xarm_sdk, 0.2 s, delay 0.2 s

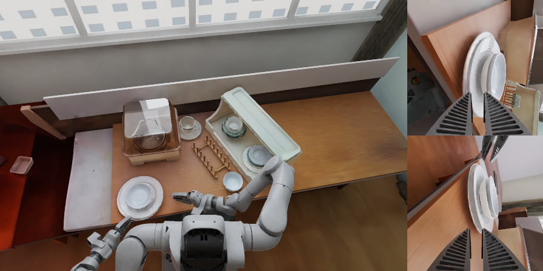R 306 149 62, 27 89 -38, 26 31 92, 21. L 173 385 67, 80 -35 -49, 47 -13 87, 22. Camera -164 23 1414, 55 -2 -84, 0 -100 3
right.set_servo_cartesian([305.5, 148.7, 61.9, 112.4, -8.2, 159.7])
right.set_gripper_position(151)
left.set_servo_cartesian([172.8, 384.7, 67.4, 119.1, 3.3, 68.2])
left.set_gripper_position(155)

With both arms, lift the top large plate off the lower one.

right.set_servo_cartesian([299.1, 180.6, 54.8, 108.5, -1.5, 171.6])
right.set_gripper_position(148)
left.set_servo_cartesian([159.4, 380.9, 58.4, 110.8, 5.6, 75.9])
left.set_gripper_position(162)
